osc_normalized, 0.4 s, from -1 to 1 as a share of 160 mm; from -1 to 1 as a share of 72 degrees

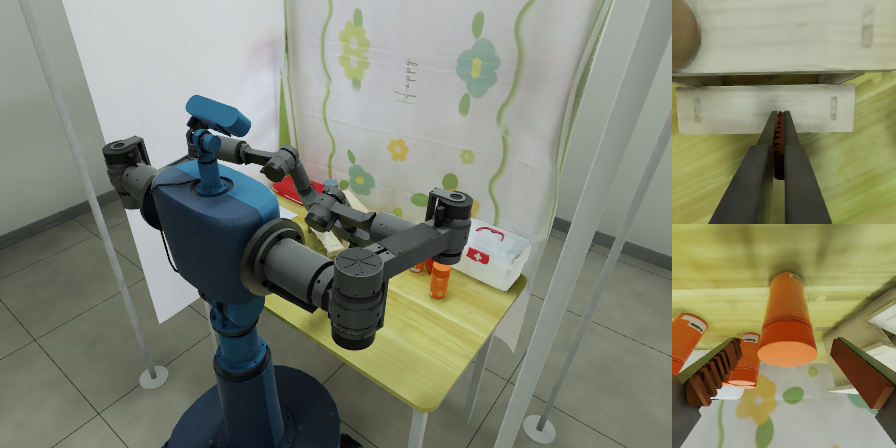R 387 -137 117, 50 -1 -86, 1 100 -1, 68. L 433 76 87, 31 -15 -94, -43 -90 0, 0. Camera -492 -752 940, 63 53 -56, 64 -77 0

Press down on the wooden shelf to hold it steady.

[0.099, -0.013, -0.216, 0.000, 0.000, 0.000, -1.00, 0.000, 0.000, 0.000, 0.000, 0.000, 0.000, 1.00]
